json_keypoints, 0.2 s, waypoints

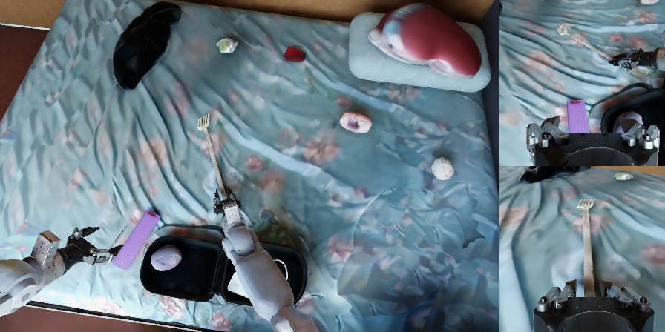R 675 97 9, 76 35 -54, 42 -91 0, 34. L 399 343 227, 61 -28 -74, -42 -91 0, 87. Camera 141 -80 1251, 46 7 -89, 15 -99 0
{"right": {"points": [583.4, 54.2, 74.5, 663.4, 121.2, 9.5, 686.2, 72.1, 9.5]}, "left": {"points": [325.9, 376.1, 316.1, 376.3, 294.1, 226.6, 421.5, 391.2, 227.1]}}

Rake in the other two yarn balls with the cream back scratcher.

{"right": {"points": [581.4, 52.9, 72.0, 668.0, 103.6, 5.5, 676.3, 85.5, 5.5]}, "left": {"points": [326.9, 374.7, 317.0, 375.8, 293.1, 226.3, 421.6, 390.2, 227.2]}}
